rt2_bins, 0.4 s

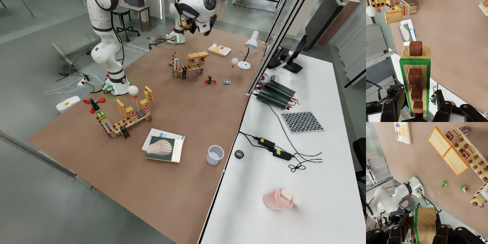R 434 -122 450, -46 65 -61, -6 -71 -71, 44. L 400 -115 450, 46 -65 -61, 5 70 -71, 54. Camera 865 -1173 860, -23 55 -80, 89 46 6

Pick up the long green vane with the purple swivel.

0 128 128 128 128 128 128 246 128 128 128 128 128 128 222
